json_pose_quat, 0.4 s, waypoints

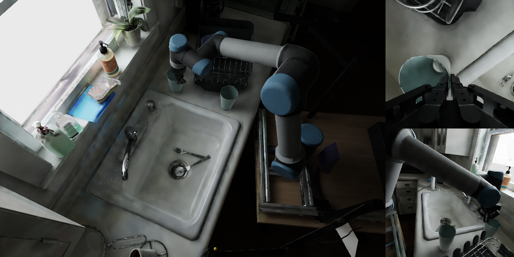R 607 -283 129, 6 -11 -99, -50 86 -12, 4. Camera 475 498 1142, 3 -45 -89, -100 -8 0
{"arm": {"position": [0.607, -0.283, 0.129], "rotation": [0.017, -0.259, 0.964, -0.060], "gripper": 0.004}}

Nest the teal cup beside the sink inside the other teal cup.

{"arm": {"position": [0.549, -0.230, 0.231], "gripper": 0.000}}
